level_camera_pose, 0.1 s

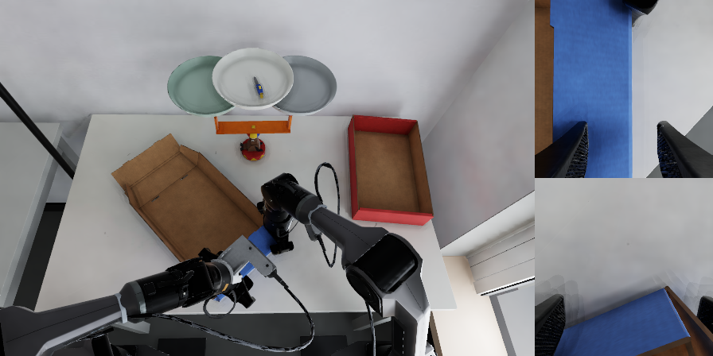R 39 826 293, -8 100 -6, 29 -4 -96, 93. L -41 751 172, 26 93 27, 70 1 -71, 49. Camera 850, 3 87 48, 100 -3 0
R510707323492600494529496404093 L490688293526593527570501429049

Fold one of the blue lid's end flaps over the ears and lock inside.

R510706325491600497528500404094 L489689296530591530570501429056
